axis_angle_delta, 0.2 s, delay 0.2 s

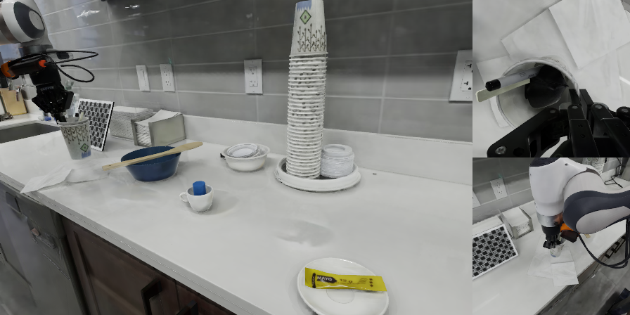R 509 392 174, 3 -12 -99, -48 87 -12, 7. Camera 130 -582 336, 75 57 -34, 59 -80 -6

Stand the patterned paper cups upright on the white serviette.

position: 1.0 0.1 -4.8; rotation: -0.16 -0.96 -0.24 2.4; gripper: 0.6
